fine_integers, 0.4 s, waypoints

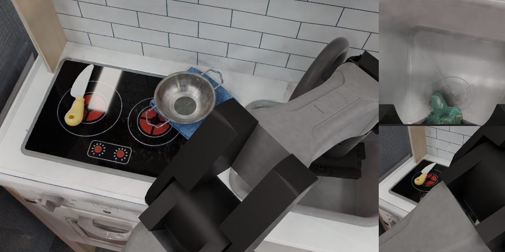R 416 -264 -35, 10 3 -99, -98 -15 -11, 42. Camera 103 -165 597, 47 10 -88, 21 -98 0
41559,-26352,-3504,-23182,19828,-918,4179

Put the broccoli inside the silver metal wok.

40630,-26696,635,-23175,19837,-892,3603
